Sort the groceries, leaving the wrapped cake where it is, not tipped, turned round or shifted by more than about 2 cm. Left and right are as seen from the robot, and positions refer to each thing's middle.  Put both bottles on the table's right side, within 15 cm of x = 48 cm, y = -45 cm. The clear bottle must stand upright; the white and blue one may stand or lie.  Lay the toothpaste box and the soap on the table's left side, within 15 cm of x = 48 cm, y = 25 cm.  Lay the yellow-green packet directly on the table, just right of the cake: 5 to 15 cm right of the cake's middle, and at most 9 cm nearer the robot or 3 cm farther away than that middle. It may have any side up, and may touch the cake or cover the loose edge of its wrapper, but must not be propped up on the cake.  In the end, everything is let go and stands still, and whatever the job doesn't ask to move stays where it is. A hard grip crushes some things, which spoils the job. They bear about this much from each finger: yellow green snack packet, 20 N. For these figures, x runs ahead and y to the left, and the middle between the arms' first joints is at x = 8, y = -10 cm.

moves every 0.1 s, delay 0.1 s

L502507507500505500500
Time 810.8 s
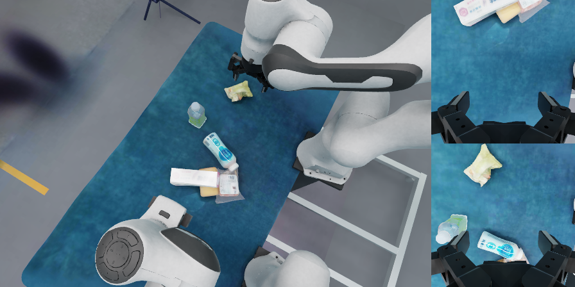C572 R526670356500600499589500454085e631585301 L468671246503600502589499454085e571584190

L503514515500511500500
L504522522500514500500
L503523524500515500500
R492506500 L504522524500516501500
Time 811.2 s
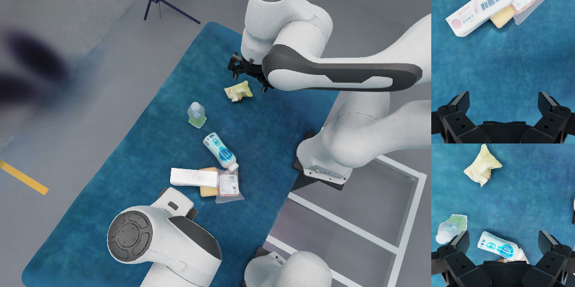C572 R526670356500600499589500454085e630585301 L470678252503600501579498439085e567583190

R483512500500498500500 L504522524500516501500
R474519501500497500500 L504523523500516500500
R472519501500497500500 L504523523500516500500
R473518502500497500500 L504522524501516500500
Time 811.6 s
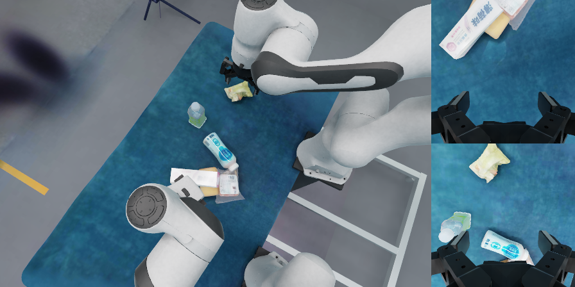C572 R519676356500600499590500456085e623581305 L472687261502600500562499422085e559580193

R473517500500497500500 L505522524501516500500
R472518501500497500500 L504523523500516500500
R472519501 L503523524500515501500
R472519501500497500500 L504522525500516501500
